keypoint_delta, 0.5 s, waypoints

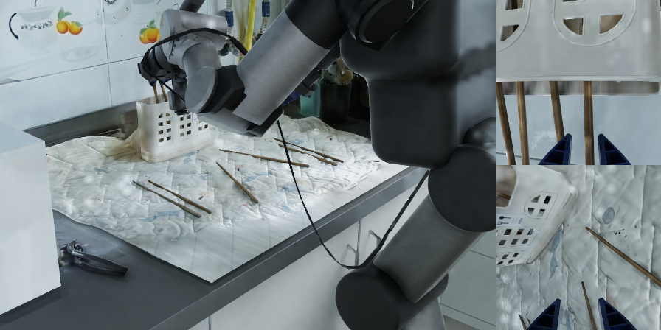R 36 400 1375, -64 72 26, 75 65 5, 26. L -210 355 1407, -38 56 74, -88 5 -48, 19. Camera 547, 0 37 93, 100 0 0

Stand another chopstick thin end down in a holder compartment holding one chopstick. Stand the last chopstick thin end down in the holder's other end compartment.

R525560481533541473516495532 L547506451496501497503501502
